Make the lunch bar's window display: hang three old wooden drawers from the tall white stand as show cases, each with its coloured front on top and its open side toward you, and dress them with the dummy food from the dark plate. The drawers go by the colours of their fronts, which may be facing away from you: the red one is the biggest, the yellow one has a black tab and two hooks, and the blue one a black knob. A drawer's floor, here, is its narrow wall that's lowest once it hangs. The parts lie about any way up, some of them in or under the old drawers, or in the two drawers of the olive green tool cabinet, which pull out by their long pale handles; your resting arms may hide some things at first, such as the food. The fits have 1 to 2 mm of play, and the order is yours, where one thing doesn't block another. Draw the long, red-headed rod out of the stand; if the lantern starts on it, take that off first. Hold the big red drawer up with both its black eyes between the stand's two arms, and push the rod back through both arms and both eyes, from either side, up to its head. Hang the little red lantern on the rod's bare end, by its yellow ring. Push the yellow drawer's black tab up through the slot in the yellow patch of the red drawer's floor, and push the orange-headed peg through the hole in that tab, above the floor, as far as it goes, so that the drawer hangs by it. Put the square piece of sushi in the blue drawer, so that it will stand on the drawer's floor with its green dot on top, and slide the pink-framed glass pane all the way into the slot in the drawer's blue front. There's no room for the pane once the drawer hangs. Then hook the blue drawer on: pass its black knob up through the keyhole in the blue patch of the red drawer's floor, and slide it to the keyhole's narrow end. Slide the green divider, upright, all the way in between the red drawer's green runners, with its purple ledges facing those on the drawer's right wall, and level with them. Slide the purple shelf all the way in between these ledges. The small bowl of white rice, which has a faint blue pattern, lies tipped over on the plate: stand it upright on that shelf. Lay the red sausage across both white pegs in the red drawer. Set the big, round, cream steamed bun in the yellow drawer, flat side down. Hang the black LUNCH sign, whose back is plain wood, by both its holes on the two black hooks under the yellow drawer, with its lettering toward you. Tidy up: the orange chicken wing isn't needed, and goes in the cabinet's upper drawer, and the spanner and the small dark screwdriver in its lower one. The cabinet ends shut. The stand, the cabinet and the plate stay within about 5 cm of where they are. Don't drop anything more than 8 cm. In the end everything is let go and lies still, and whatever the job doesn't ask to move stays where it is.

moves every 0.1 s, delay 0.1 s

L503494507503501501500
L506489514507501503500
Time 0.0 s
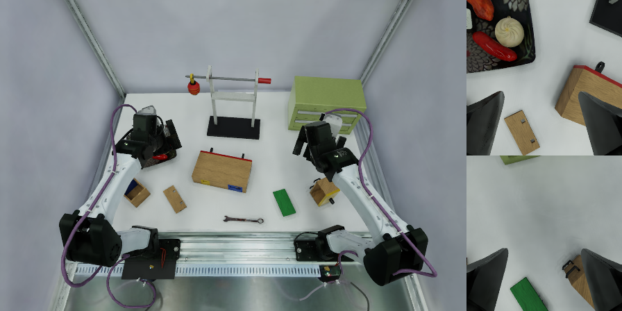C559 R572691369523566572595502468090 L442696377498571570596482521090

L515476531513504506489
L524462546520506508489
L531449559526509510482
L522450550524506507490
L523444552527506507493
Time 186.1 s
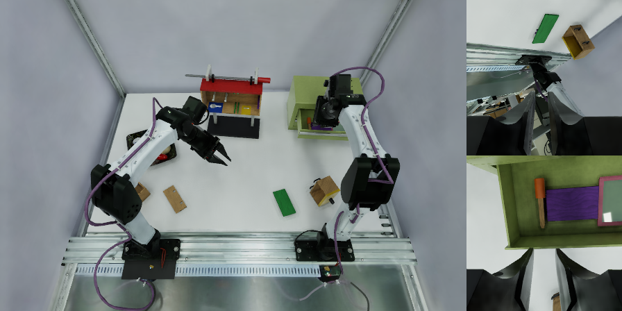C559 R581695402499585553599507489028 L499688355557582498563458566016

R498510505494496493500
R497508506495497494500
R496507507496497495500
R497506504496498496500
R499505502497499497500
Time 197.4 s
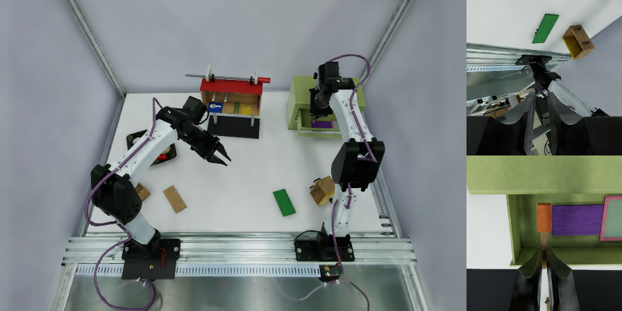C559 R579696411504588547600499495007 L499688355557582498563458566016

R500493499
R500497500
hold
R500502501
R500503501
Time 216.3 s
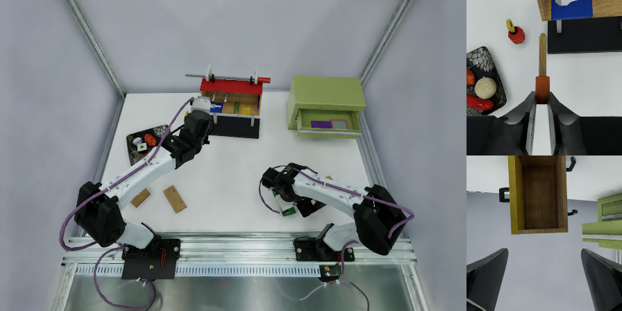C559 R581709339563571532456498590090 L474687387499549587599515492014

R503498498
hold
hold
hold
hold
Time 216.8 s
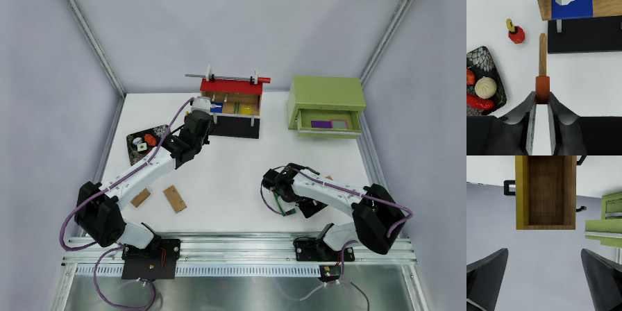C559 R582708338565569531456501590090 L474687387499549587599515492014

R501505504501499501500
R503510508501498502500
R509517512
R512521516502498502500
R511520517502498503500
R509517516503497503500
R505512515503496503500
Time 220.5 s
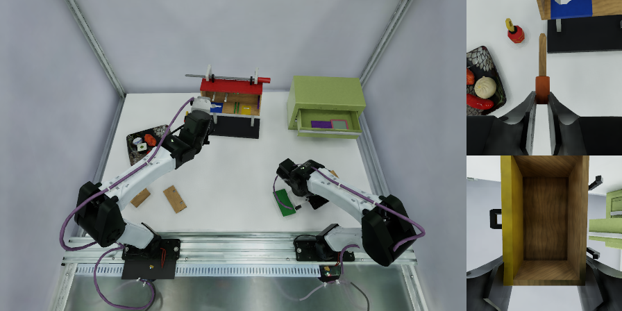C559 R592708343565569532456500590066 L474687387499550587599515492014

R499493500
R499494500
R500497500
hold
hold
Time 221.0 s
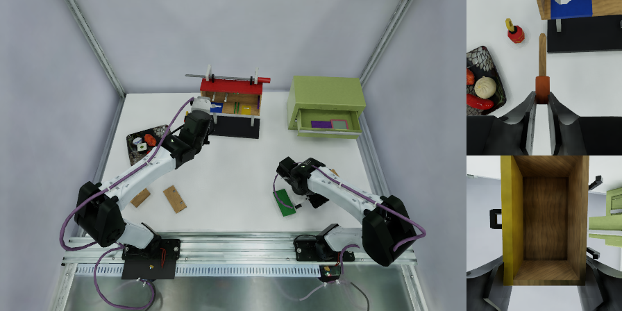C559 R591706343565569531456501590066 L474687387499550587599515492014

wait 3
R499502500501502503490
R498504500502503506490
R498506501504507513490
R497507503507511518490
R496508505509514522490
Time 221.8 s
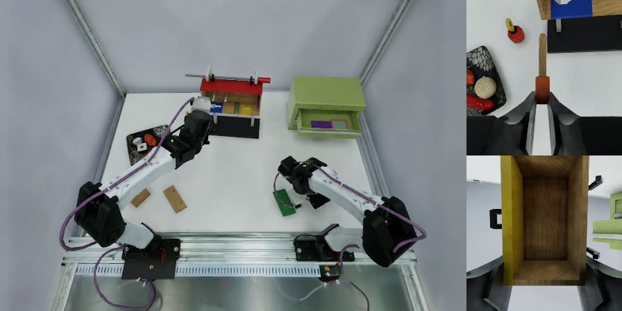C559 R592707342563572528460499592066 L474687387499550587599515492014

R494509506510515524490
R493511507510515525490
R493511507510515526490
R492510508511515526490
R491509510511515527490
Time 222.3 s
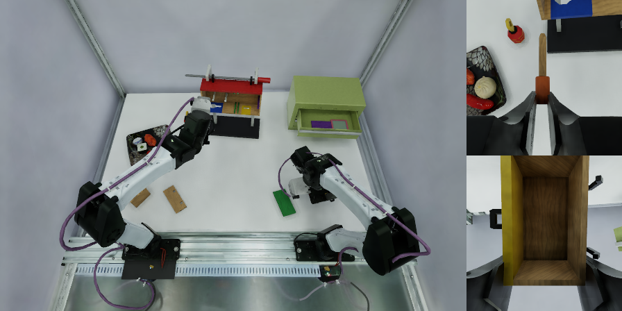C559 R593710341548585522482485597066 L474687387499550587599515492014

R489508511512515527490
R489508513512515527490
R488508513512514527490
R488508514513514527490
R488507515513514527490
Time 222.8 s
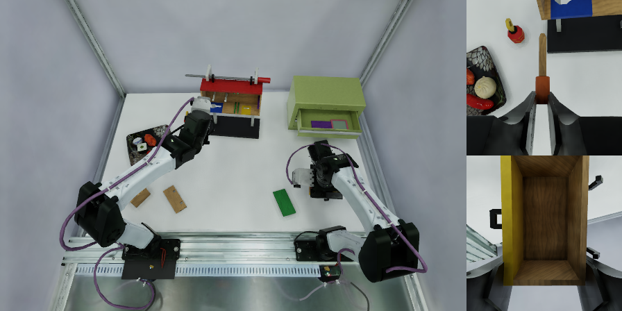C559 R593712341528594521508475597066 L474687387499550587599515492014

R488507516513514527490
R488508515512514527490
R488509515512514527490
R488509515513514527490
R488510515513514527490
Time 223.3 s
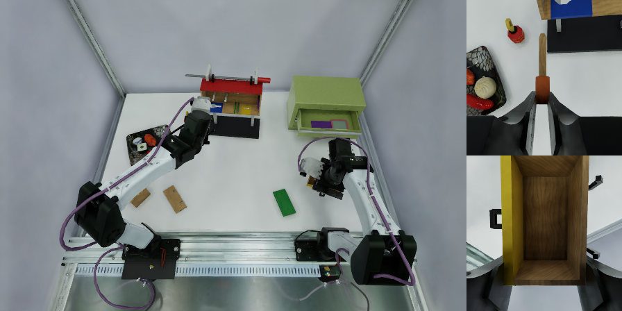C559 R593713343507596528536472589066 L474687387499550587599515492014

R489513514513514527490
R489513515513513528490
R489515516513513528490
R488514518514512527490
R488516519515512527490
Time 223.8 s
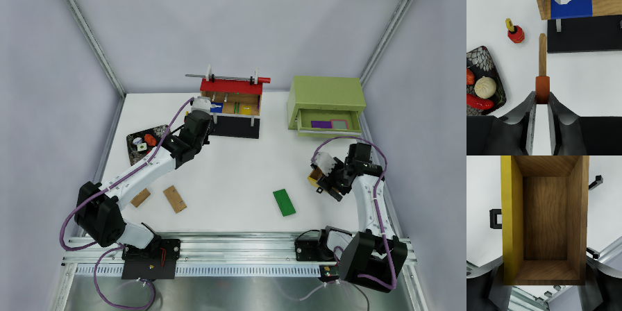C559 R594717344489592537562478576066 L474687387499550587599515492014

R489516519516512527490
R491517519516513526490
R492517519516512526490
R492518519515511523490
R493519518514509521490
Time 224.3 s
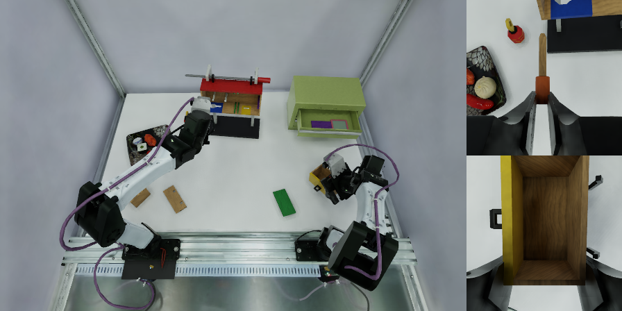C559 R594725345474583549580490559066 L474687387499550587599515492014

R493512517512505515490
R493510516511501510490
R494507515510499506490
R493510512508498505490
R493509509507498504490
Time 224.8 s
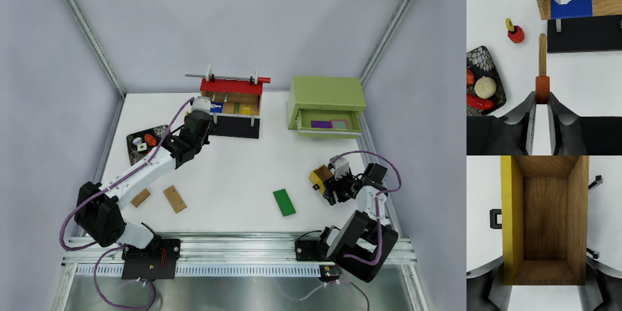C559 R594731347470577555586497552066 L474687387499550587599515492014

R493508508506498504490
R493508508506498504490
R493508508506498504490
R492509507505498505490
R491508506505498505490
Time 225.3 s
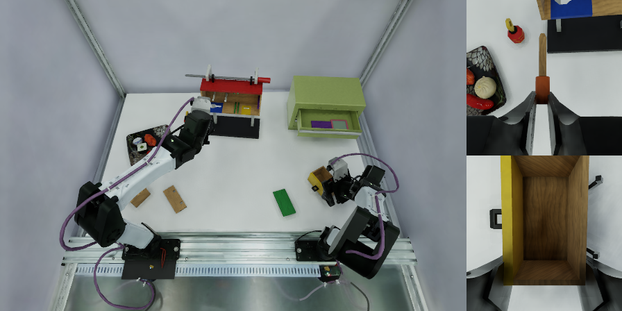C559 R594734347469577555586497552066 L474687387499550587599515492014

R492505506505498505490
R492504505505499504490
R492504504504499504490
R492504504504499504490
R493503504504499504514
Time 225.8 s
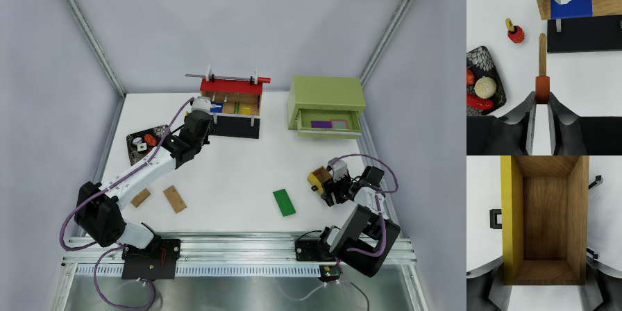C559 R594735347469576556586497551066 L474687387499550587599515492014

R493503504504498504511
R494503503503498503511
R495501503503499503500
R497499503
R498499502
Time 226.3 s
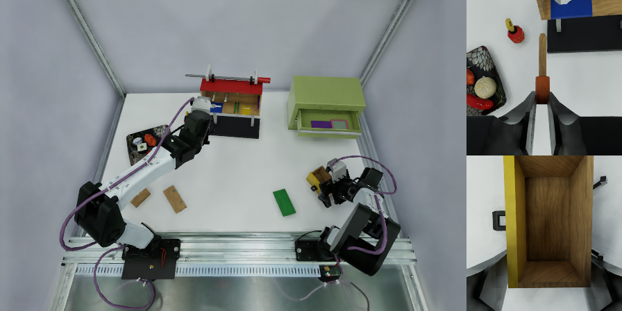C559 R592736348466574558585499552077 L474687387499550587599515492014

R499499501
R500499500
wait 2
R500499497
R500498495498499500500
R500494490
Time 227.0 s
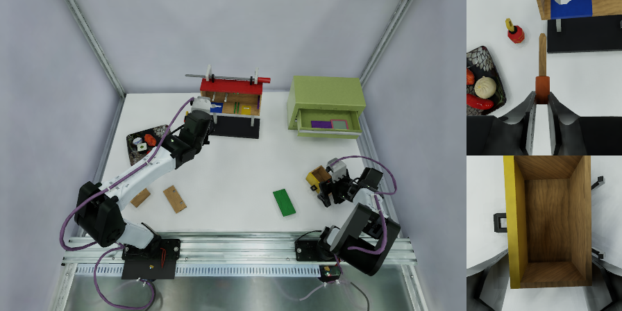C559 R592735348465573559585499552077 L474687387499550587599515492014

R501491486498498501500
R505483482498498500500
R508477479498498500500
R510473481493498496479
R509472482489497493479
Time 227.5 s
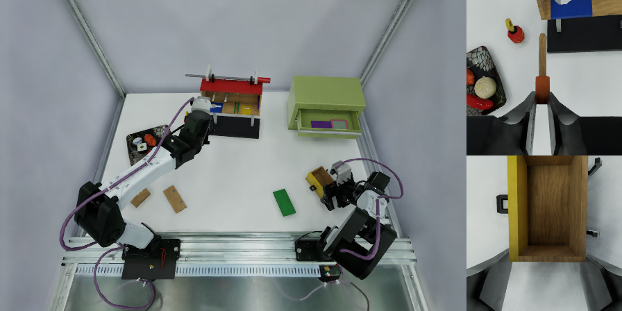C559 R595732343466574558587502549074 L474687387499550587599515492014

R505474487482497489468
R505478489477498486482
R504480502475499485487
R507481511474502484500
R510488509479504488500
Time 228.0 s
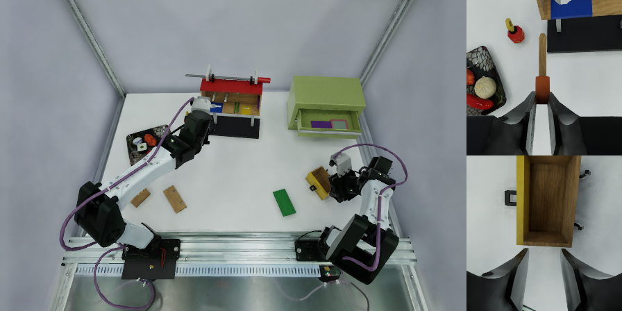C559 R595722344471585544584499555039 L474687387499550587599515492014

R511490511483504488500
R511491509486505489500
R510488514488503490500
R507488516490501491500
R508490511491501492500
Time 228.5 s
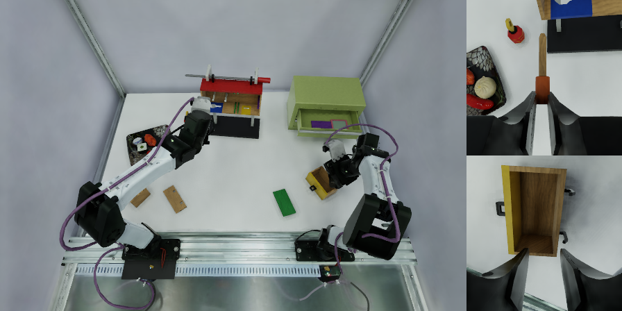C559 R595719352479593529584502555039 L474687387499550587599515492014

R507492505493501492500
R506492504495501493500
R506493504496500494500
R506492506496500494500
R506492508496499494500
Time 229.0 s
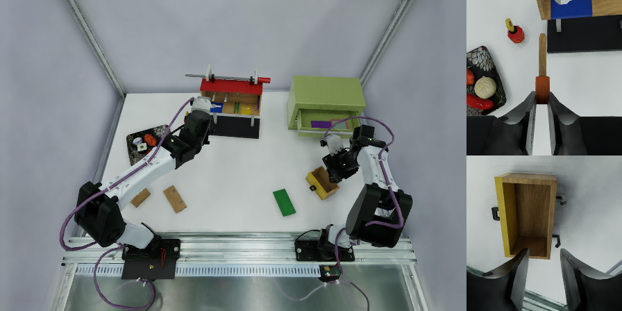C559 R595718355482595524584502554039 L474687387499550587599515492014

R505492508497499494500
R505492506497499495500
R505493503498499495500
R505493501498500495500
R505494499498500495500
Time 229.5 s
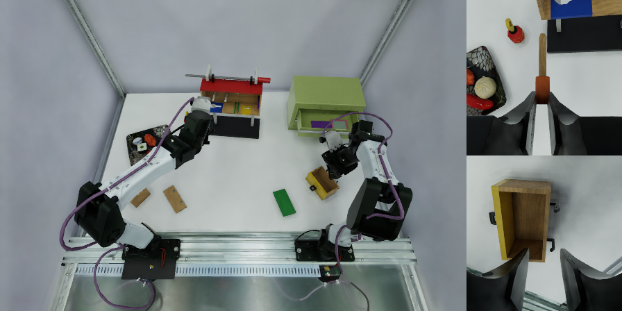C559 R595717358482596522583502555039 L474687387499550587599515492014

R505494499498500495500
R505494499498499495500
R505495500498499496500
R503497500499500497500
R502500499
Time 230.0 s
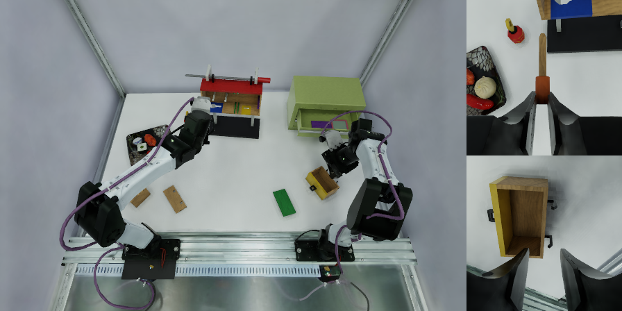C559 R596716358485597522583500555039 L474687387499550587599515492014

hold
hold
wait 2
R499506502501502500500
R499511505501504500500
R497521506501505500500
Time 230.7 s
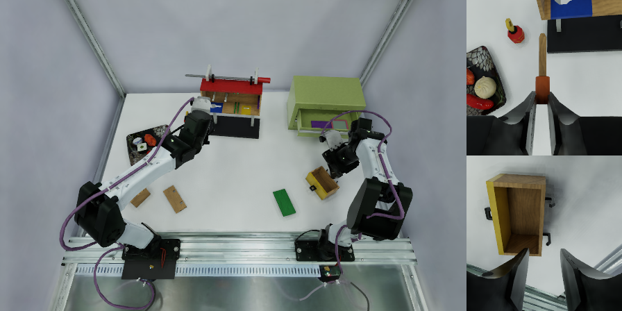C559 R596716358487597521584499555039 L474687387499550587599515492014

R496532506501506500500
R496535505500505500500
R497532506501504500500
R499523508502502500500
R500519507
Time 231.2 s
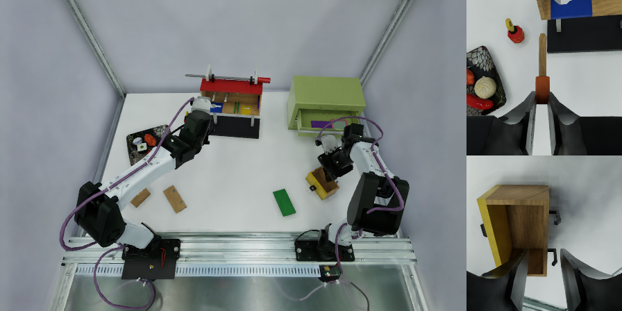C559 R595725359488597520586501551039 L474687387499550587599515492014

R500515505
R499514503
R498512501
R498510501500500500500
R499509500
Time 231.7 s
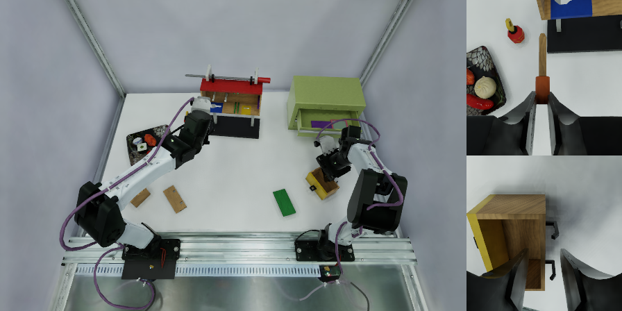C559 R594729360488597522586500550039 L474687387499550587599515492014

R500507499
R500506499
R500505499
R500505499500501500461
R500505499500501500461
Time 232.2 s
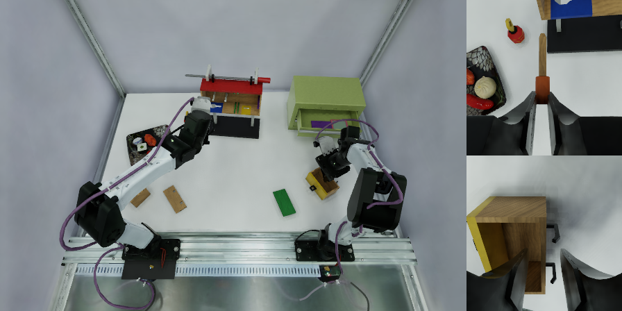C559 R594729360488597521586500551033 L474687387499550587599515492014

R500504499500500500474
R500503499
R500503499
R500503499
R500500498499500500496
R499497496
R499488496
R499479496498500500496
R499474496
R500470498
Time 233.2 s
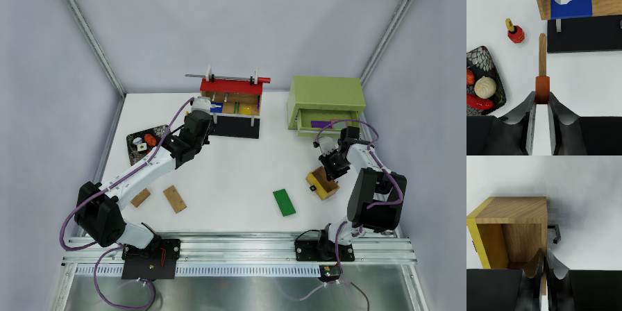C559 R594729359488597520586501550005 L474687387499550587599515492014

R500469503
R500470503
R500471503503500499496
R500470503504500499496
R500474504504500499496
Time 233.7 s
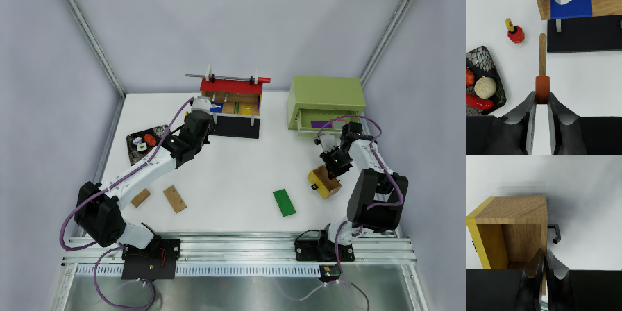C559 R594724359488598517587502550005 L474687387499550587599515492014

R500477504504500500496
R500481504504500500496
R500483503503500500496
R500483504504500500496
R500483504504500500496
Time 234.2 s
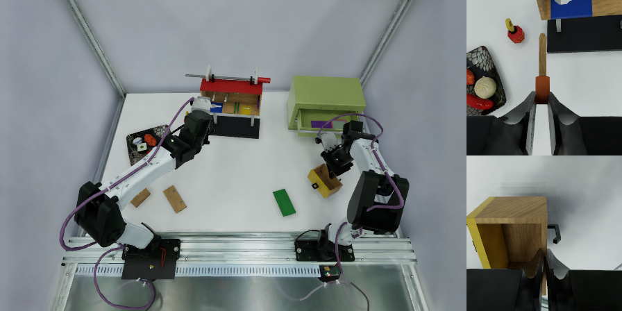C559 R594722359488598518587502550005 L474687387499550587599515492014

R500484504504500500496
R500489503
R499496500
hold
R499502499
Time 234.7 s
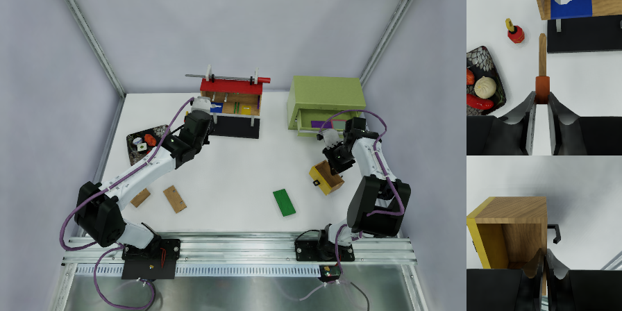C559 R594718360489597522587499550005 L474687387499550587599515492014

R499502500
R499502500
R500502500
R500502500
R500502500
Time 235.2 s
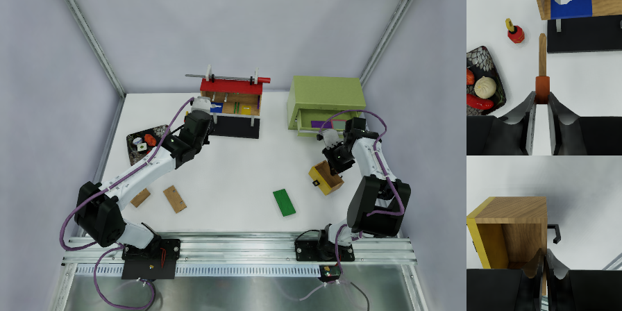C559 R594718360488597521587500550005 L474687387499550587599515492014

R500502500
R500502500
R500502500
R496502505502503501496
R491501509504507503496
R480501516508513506496
R468500522511517509496
R459500525514521512496
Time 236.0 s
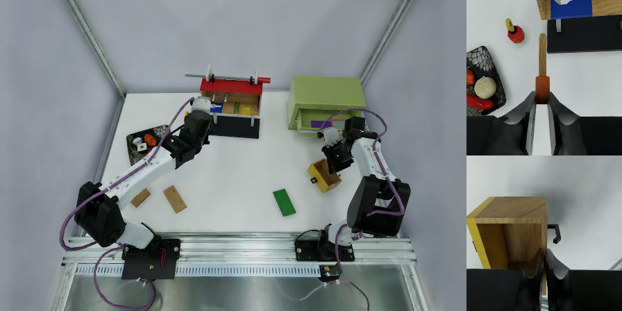C559 R592718363487596525590501544005 L474687387499550587599515492014

R456496528516523513496
R457494530518525514496
R458493533519526514496
R459493534520526514496
R460492535520527513496
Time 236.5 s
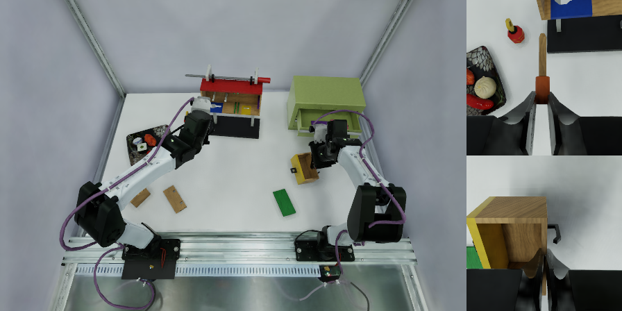C559 R575719369481589542597510522005 L474687387499550587599515492014

R462490536521528512496
R463488538521529512496
R464486538522529513496
R465485539523530513496
R466486539523530514496
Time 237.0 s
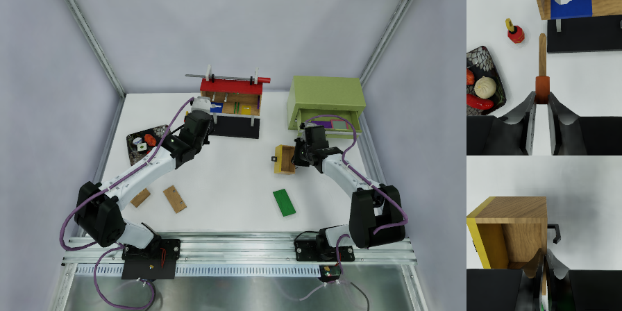C559 R558719377482579559598522500005 L474687387499549587599515492014

R466488538522530514496
R467490538521530514496
R468490537521531514496
R469488536522531514496
R469486536523532515496
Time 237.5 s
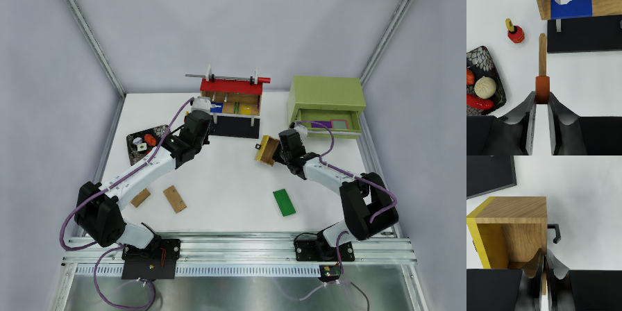C559 R542720385490566574591537479005 L474687387499549587599515492014

R469481537524532515496
R467476539525532516496
R466470541527531516496
R466471539526531517496
R468473536526530517496
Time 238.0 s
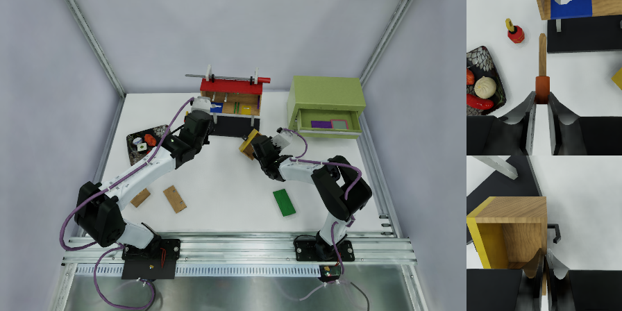C559 R527723393505554584577551463005 L474687387499549587599515492014

R471474533525529517496
R475475530525528519496
R479475528524526520496
R484476526524524522496
R488476524524521523496
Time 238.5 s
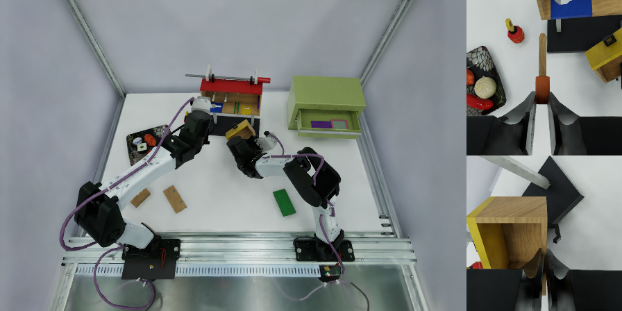C559 R513721402518540590556571457005 L474687387499549587599515492014

R494476521524519524496
R498476520524517526496
R501475518525516527496
R502475518525514528496
R504476517525514528496
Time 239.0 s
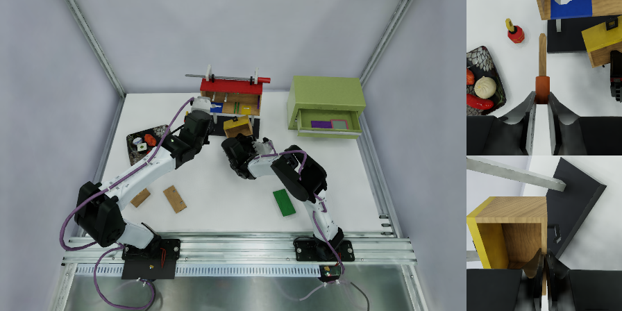C559 R510721408523529593530589465005 L474687387499549587599515492014

R506477516524513528496
R508479514524513528496 L508501500500500499490
R508480514524513528496 L516502501500499497490
R510480513522513526496 L530504503500499496490
R510480513520512524496 L541505505500499495490
